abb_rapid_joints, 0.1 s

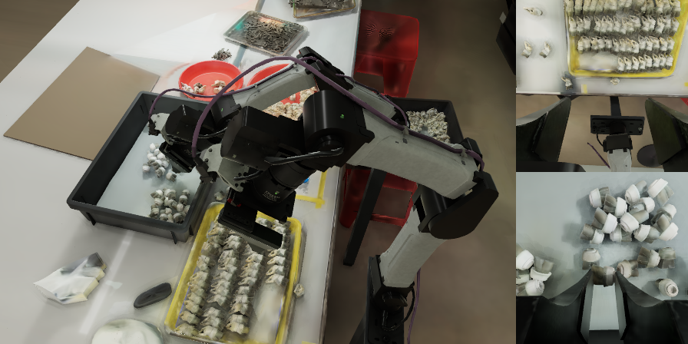R joints 29 143 122 -26 24 21, 566 1 62, 74 -5 -67, -4 -100 3, 24. L joints 11 85 110 -88 5 9, 271 295 321, 47 1 -88, 1 -100 -1, 87. Camera 191 660 908, 14 -62 -77, -98 -21 -1
T_ROB_R: MoveAbsJ [29.2,143.0,121.9,-25.9,23.8,21.0], vmax, fine, tool0;
T_ROB_R: g_MoveTo 23.9;
T_ROB_L: MoveAbsJ [11.0,84.9,110.0,-87.5,4.5,9.4], vmax, fine, tool0;
T_ROB_L: g_MoveTo 87.0;

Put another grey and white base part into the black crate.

T_ROB_R: MoveAbsJ [28.8,143.7,122.1,-24.6,22.7,20.9], vmax, fine, tool0;
T_ROB_R: g_MoveTo 12.5;
